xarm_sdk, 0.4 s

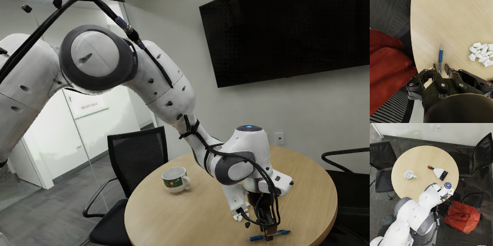R 521 -336 22, 0 0 -100, 82 57 0, 33. Camera -14 -514 560, 79 56 -25, 52 -83 -23
arm.set_servo_cartesian([521.2, -335.8, 22.4, -179.9, 0.0, 124.8])
arm.set_gripper_position(321)

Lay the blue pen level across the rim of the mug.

arm.set_servo_cartesian([522.1, -336.4, 13.6, -179.9, 0.2, 124.9])
arm.set_gripper_position(325)
